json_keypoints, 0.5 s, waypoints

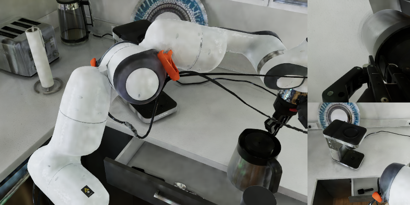R 619 224 181, -8 9 -99, -83 -56 1, 16. Camera 193 -501 909, 4 78 -63, 100 -5 0
{"arm": {"points": [628.4, 213.1, 300.2, 634.2, 234.2, 180.8, 604.0, 214.0, 181.3]}}

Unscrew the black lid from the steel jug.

{"arm": {"points": [616.3, 208.0, 293.5, 620.0, 221.8, 173.9, 601.2, 209.6, 174.0]}}
